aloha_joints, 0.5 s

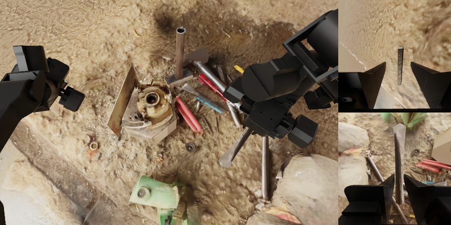R joints 18 92 80 -65 -9 -26, 66 -144 159, -9 27 -96, 98 19 -4, 16. L joints 30 141 121 -33 -17 36, 548 197 62, 63 -5 -77, -69 -48 -53, 56. Camera 63 101 592, 33 -24 -91, -61 -79 -1
[0.518, 2.464, 2.105, -0.582, -0.293, 0.627, 0.66, 0.311, 1.602, 1.397, -1.126, -0.162, -0.446, 0.19]

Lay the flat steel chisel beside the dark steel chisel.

[0.518, 2.464, 2.105, -0.582, -0.293, 0.627, 0.66, 0.192, 1.767, 1.747, -1.277, -0.136, -0.358, 0.00]
